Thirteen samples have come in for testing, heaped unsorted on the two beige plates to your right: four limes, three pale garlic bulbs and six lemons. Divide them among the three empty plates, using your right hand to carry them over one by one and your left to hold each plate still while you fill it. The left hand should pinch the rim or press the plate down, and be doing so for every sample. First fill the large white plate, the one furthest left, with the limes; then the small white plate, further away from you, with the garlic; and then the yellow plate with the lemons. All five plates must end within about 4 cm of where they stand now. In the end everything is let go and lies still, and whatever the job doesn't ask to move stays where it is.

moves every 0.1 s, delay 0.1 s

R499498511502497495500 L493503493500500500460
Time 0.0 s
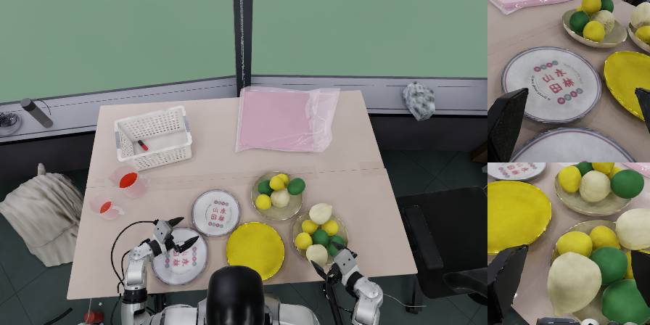C564 R563740292446546571578496562085e571723219 L459744312575532558565480427084e429734240

R498495522504494490500 L486506486500500500460
R495504542508491480500 L473516474499501507460
R493515556511490473500 L465524466499503514460
R488522567512490466494 L459531461497505523463
R485525570511491463494 L458532460497506527479
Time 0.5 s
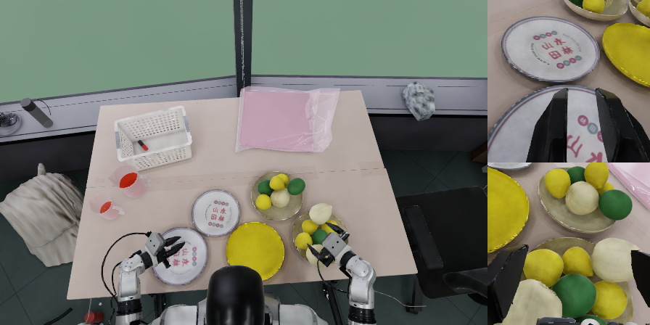C564 R561740306448548570569475568085e575724229 L452751303574538556565481427021e428732233

R485525569507492460500 L462528466497506524500
R487525567504493459500 L467524472498504518500
R494525556499493462500 L477518483499503511500
R499525547496494465500 L485516489500501507500
R502524530494496475500 L492510495500500503500
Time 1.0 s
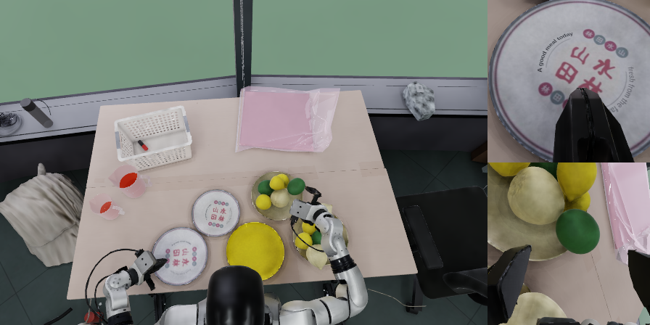C564 R553746340471563572529434570080e575721261 L436763288562562548563498422000e428727225

R503519521496497484500 L497506497
R504510510498499492500 L499502498e497495500
R502500507501499496500 Le497495499
R501494504
R499492505
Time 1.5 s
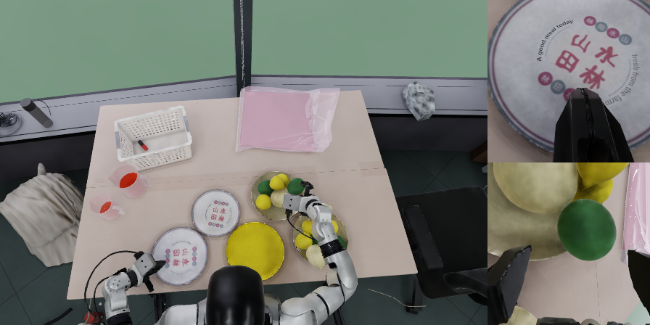C564 R553754346481572566515435575080e571721270 L435765287561563547562499421000e428727225

R499491505
R500491505
R499491505
R499491505
R499491505
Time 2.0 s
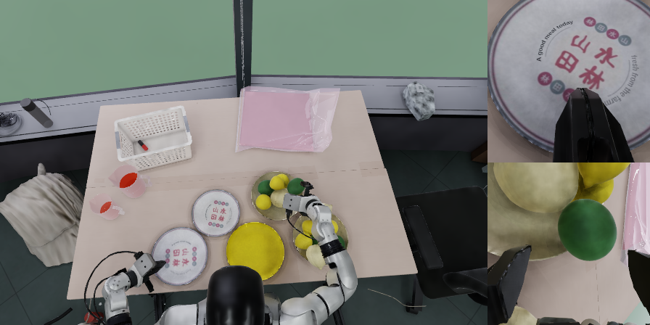C564 R553754346481572566514435575080e571721270 L435765287561563548562498422000e428726224

R499491505
R499491505
R500493504
R500496502
R500497501
R500497501
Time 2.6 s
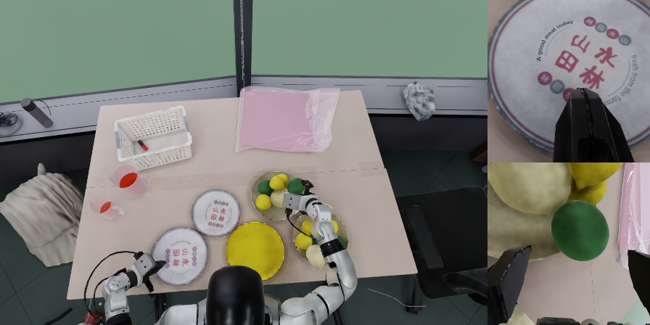C564 R553752347481571567514434574080e571721271 L435765287561563548562498422000e428726224

R500497501
R500497501
R500497501
R500497501
R500497501
R500497501
R500498501
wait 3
R499505508 L499505500
R497512516 L499511500
R497521521 L500515500
R499527520 L501516499
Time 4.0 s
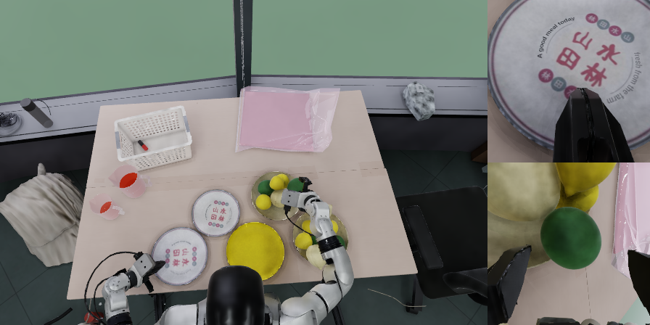C564 R551753351480570569514433573079e568721273 L435767287561563548563498422000e428727225

R501524516 L501514499
R502520512 L501513499
R501514508 L502511500
R500511506 L502510500
R500507503499500499460 L501511499
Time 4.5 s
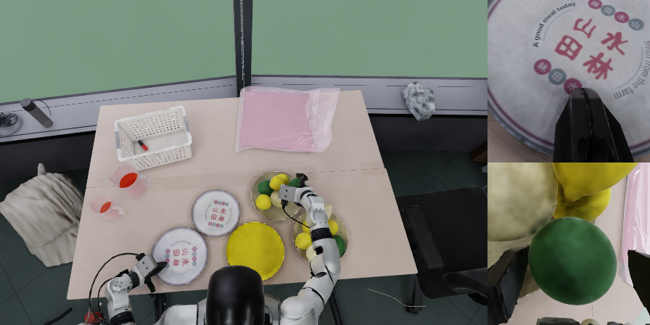C564 R551761357481571568515433573079e561722279 L435771287561562548563499422000e429730226

R499505501499499499460 L501514498
R498503500500499500471 L500513497
R498503500500499500475 L500512496496499501500
R497498499500499500475 L500510495496499500500
R497493498499499500475 L500510495496499500500
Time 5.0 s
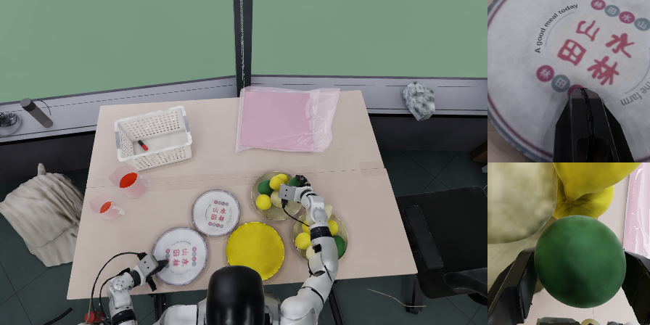C564 R551762358481571568514433573062e560722280 L435772289562560549561502421000e429731228

R496486497 L500510495496499500500
R497483496 L500510495495499500500e498497499
R496483496 L500510495495498500500e498497499
R495486495 L500510495495498500500
R497493496 L500509494496498500500
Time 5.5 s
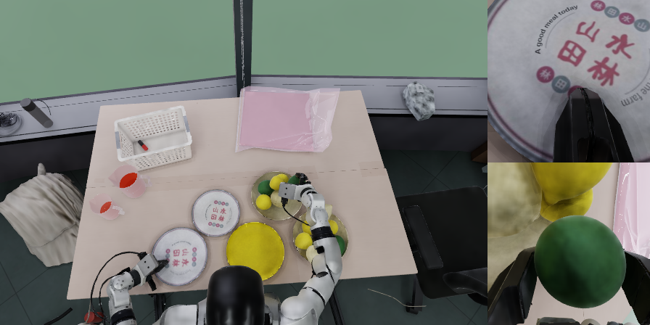C564 R551755357482571568513433573062e562721280 L436772289563561549560503420000e428730228

R498498498 L500510494495498500500
R499501498 L500510494495498500500
R499502499 L499510494495498500500
R499501499 L499510494495498500500
R499502499 L499510494495498500500
R499502499 L500510494495498500500
R499501499 L500510494495498500500
R499501499 L500510494495498500500
R498501499 L499510494495498500500
R498501499 L499510494495497500500
R499501499 L499510493495498500500
R498501499 L499510494495498500500
R498501499 L499510494495498500500
